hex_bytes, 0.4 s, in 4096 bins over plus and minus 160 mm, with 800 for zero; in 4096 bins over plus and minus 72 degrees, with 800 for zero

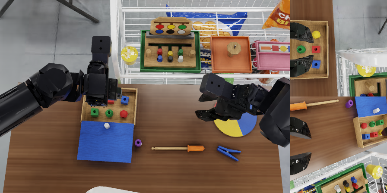R 164 977 283, -43 88 19, 30 -6 95, 35. L -111 977 319, 1 98 21, 100 0 -7, 32. Camera 1070, 0 95 31, 100 0 0

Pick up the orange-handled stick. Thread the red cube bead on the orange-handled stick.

76D55C7B888675272D9C38007F57F8800800800A8D
